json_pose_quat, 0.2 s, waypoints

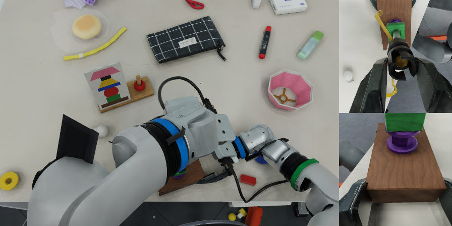R 234 -54 20, -17 91 -38, 98 19 0, 70. L 224 -9 175, 0 1 -100, -99 -12 0, 29. Camera 76 32 671, 43 -7 -90, -15 -99 0
{"right": {"position": [0.234, -0.054, 0.020], "rotation": [0.430, -0.528, -0.640, -0.356], "gripper": 0.070}, "left": {"position": [0.224, -0.009, 0.175], "rotation": [0.005, -0.748, 0.664, 0.005], "gripper": 0.029}}

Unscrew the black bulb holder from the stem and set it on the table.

{"right": {"gripper": 0.058}, "left": {"position": [0.226, -0.010, 0.186], "rotation": [0.004, -0.746, 0.666, 0.001], "gripper": 0.000}}
